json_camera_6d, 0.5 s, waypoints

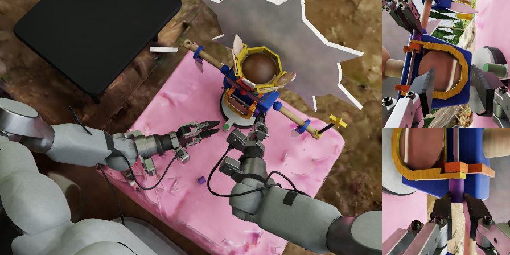R 198 -34 1150, 24 -70 68, 30 -61 -73, 16. L 75 -3 1209, 94 -30 13, 4 48 88, 40. Camera 1275, 0 -26 -97
{"right": {"position": [0.198, -0.034, 1.150], "rotation": [-0.923, -0.379, -0.063, 0.300, -0.610, -0.733], "gripper": 0.016}, "left": {"position": [0.075, -0.003, 1.209], "rotation": [0.326, 0.824, -0.463, 0.036, 0.479, 0.877], "gripper": 0.040}}

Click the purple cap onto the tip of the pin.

{"right": {"position": [0.198, -0.034, 1.149], "rotation": [-0.923, -0.380, -0.061, 0.300, -0.611, -0.733], "gripper": 0.000}, "left": {"position": [0.046, 0.057, 1.196], "rotation": [0.413, 0.657, -0.631, 0.068, 0.669, 0.740], "gripper": 0.039}}
